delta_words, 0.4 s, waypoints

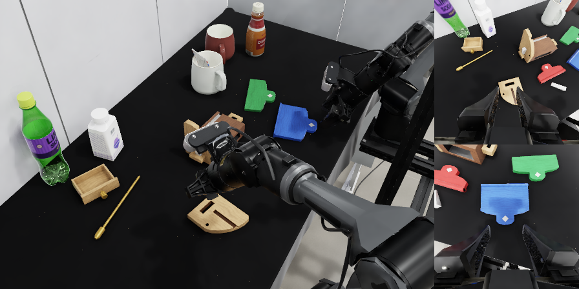R 277 738 821, -50 85 14, 25 -1 97, 62. L -10 645 529, -31 82 49, 84 0 54, 32. Camera 787, 0 72 70, 100 0 0

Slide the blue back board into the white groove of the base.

R left 16 down 19 away 2 tipleft 1 open 1 L right 0 tipaway 0 open 1
